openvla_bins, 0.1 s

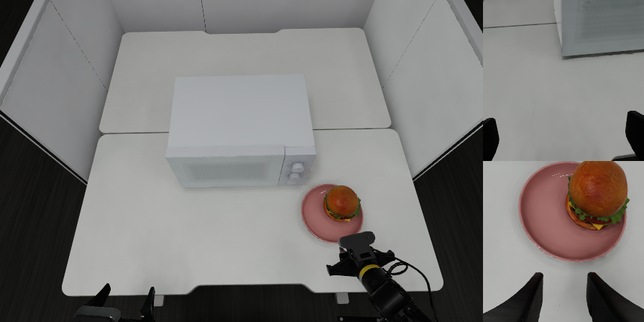R 292 240 794, -1 -13 99, 97 -24 -2, 34. L -259 302 676, 7 -55 83, 100 5 -6, 100. Camera 995, -2 -46 -89

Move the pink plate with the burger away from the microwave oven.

122 125 137 124 132 124 86 128 128 128 128 128 128 255
